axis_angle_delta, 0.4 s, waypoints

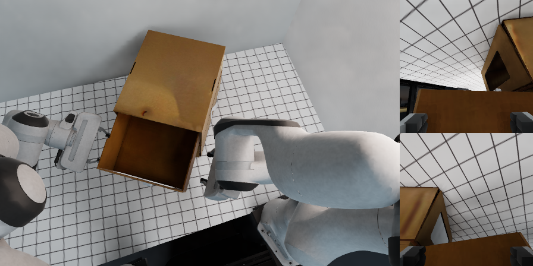R 245 -101 176, 40 51 -76, -80 60 -2, 78. L 445 202 172, -49 -75 -43, 79 -60 15, 77. Camera 73 -4 998, 33 -14 -93, -38 -93 0

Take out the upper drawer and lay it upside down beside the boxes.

right position: 1.4 1.4 -0.2; rotation: 0.29 -0.43 -0.86 0.2
left position: -0.5 -1.3 -0.6; rotation: 0.30 -0.67 -0.68 0.9; gripper: 7.8
